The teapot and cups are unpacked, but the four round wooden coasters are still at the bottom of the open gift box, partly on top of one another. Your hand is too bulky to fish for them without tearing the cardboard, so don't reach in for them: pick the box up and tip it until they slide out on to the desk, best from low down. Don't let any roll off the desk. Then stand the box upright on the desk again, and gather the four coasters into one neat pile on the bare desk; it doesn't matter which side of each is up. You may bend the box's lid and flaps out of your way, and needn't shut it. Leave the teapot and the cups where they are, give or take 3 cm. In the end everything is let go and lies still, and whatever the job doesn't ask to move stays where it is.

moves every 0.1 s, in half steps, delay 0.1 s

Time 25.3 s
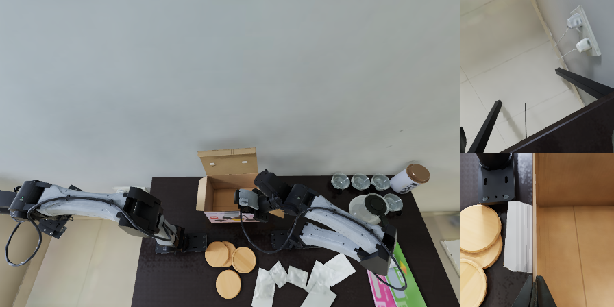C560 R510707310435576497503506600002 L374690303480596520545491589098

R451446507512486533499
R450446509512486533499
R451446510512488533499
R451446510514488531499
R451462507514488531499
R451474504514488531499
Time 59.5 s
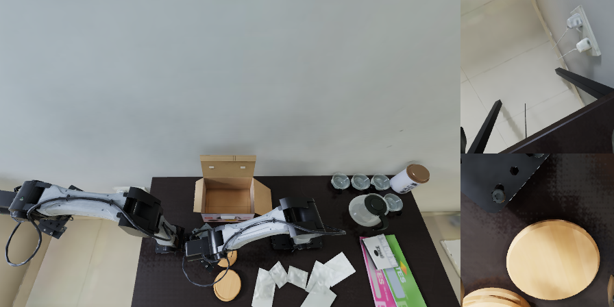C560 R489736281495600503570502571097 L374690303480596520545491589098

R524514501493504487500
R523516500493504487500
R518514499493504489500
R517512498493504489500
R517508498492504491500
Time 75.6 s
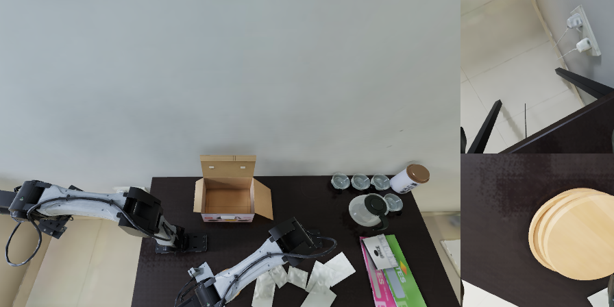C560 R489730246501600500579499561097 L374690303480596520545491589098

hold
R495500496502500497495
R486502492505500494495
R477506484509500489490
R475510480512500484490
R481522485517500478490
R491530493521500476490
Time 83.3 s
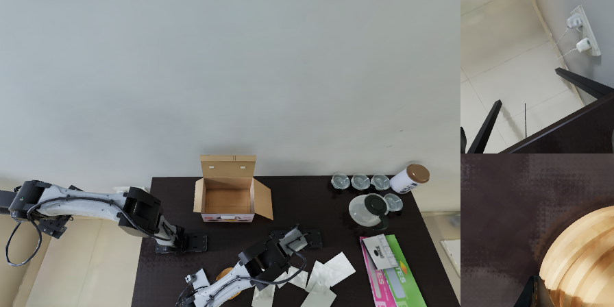C560 R489749245519597513577477559000 L374690303480596520545491589098

R490486515498498506500
R490486515498498506500
R490486515498498506500
R490486515498498506500
R490486513
R491486505
R493486499
R495488496
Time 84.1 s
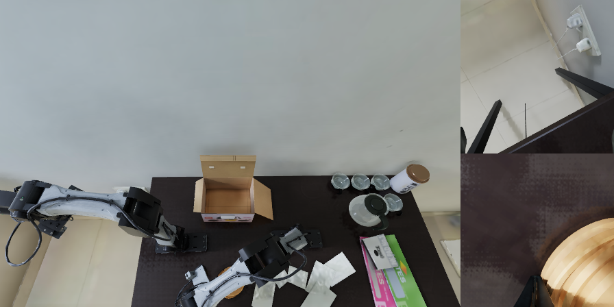C560 R488749248519597513577477559000 L374690303480596520545491589098

R495488496
R495488496
R495488496
R495488496
R495488496
R498492496
R498496496
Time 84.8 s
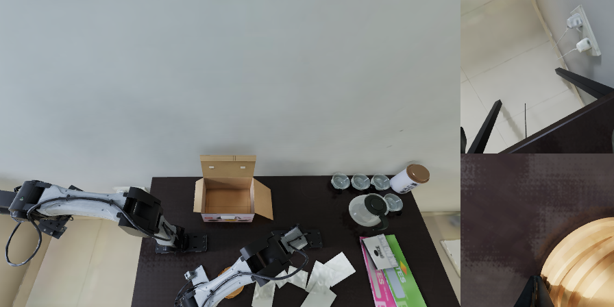C560 R488748248517598512577479560000 L374690303480596520545491589098

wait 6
R493492492
R487484487
R487456490499500502500
R501436498499500502500
R543426526494500508500
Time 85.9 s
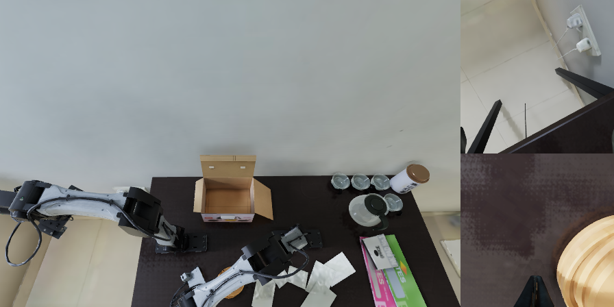C560 R484744246513599510578484560000 L374690303480596520545491589098

R574412548485500516500
R587430558481500521500
R568458546477500525500
R554494538479500524500
R532514520483500515500
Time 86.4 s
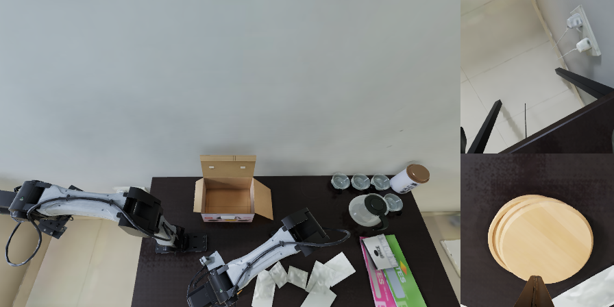C560 R500729257502600503579497561000 L374690303480596520545491589098

R530520516480500515500
R530522516477500520500
R546526526477500520500
R539526521477498520500
R530532514478498521500
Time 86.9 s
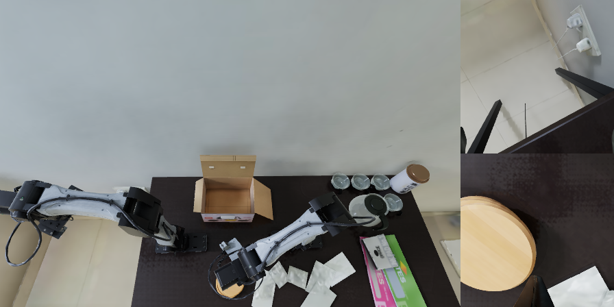C560 R512733266493600496579508560000 L374690303480596520545491589098

R521544509480498515500
R515546504483498512500
R498532493484498510500
R487530484487496510500
R482528481488496508500
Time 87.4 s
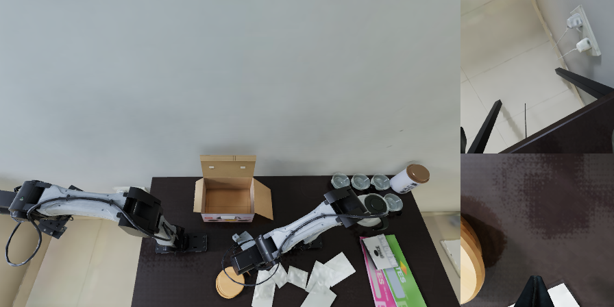C560 R520740271487599491579516560000 L374690303480596520545491589098

R485532483489498507500
R488530483490498503500
R485524480492498501500
R482522478492498501500
R480520477493498499500
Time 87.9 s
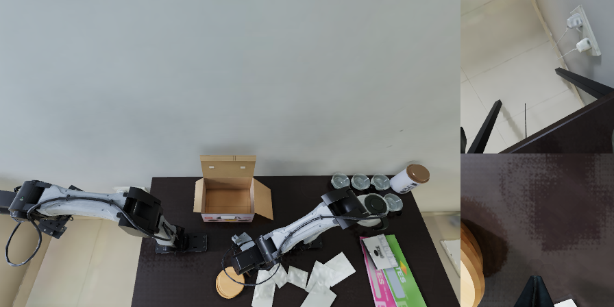C560 R518744270484598489578520560000 L374690303480596520545491589098

R481518475493498499500
R481518475493500499500
R482512478492500501500
R483508479492500501500
R486506479492500501500
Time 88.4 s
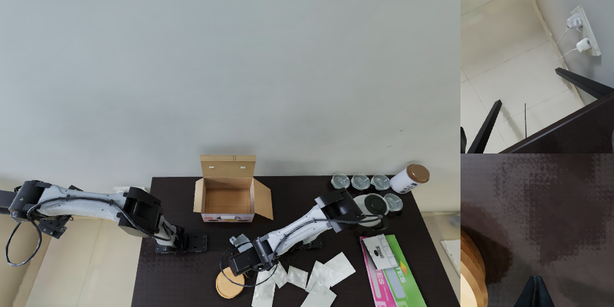C560 R517746269484598489578519560000 L374690303480596520545491589098

R488506480493500499500
R489506481493500499500
R489506481493500499500
R489504481493500499500
R489504481493500499500
R489504481493500499500
R489504481493500499500
R489504481493500499500
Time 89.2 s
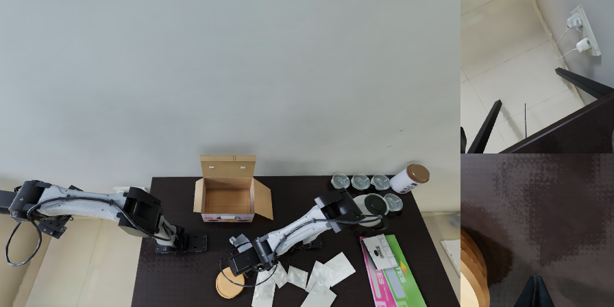C560 R517746269484598489578519560000 L374690303480596520545491589098

R489502481493500499500
R490498484493500502500
R492498488
R495498493
R497498495
